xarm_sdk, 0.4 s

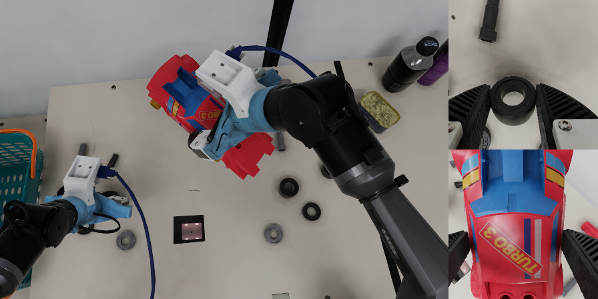R 408 -52 228, 39 44 -81, 73 -68 -1, 95. L 325 203 36, 32 -8 -94, -25 -97 0, 44. Camera 169 -44 723, 33 -3 -94, -11 -99 -1
right.set_servo_cartesian([408.3, -52.0, 227.8, -179.2, -36.2, 46.7])
right.set_gripper_position(841)
left.set_servo_cartesian([324.6, 202.8, 36.5, -179.8, -19.6, -14.6])
left.set_gripper_position(395)

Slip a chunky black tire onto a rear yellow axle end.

right.set_servo_cartesian([408.2, -52.0, 227.8, -179.1, -36.2, 46.6])
right.set_gripper_position(477)
left.set_servo_cartesian([318.6, 204.9, 37.3, -180.0, 2.2, -14.6])
left.set_gripper_position(265)
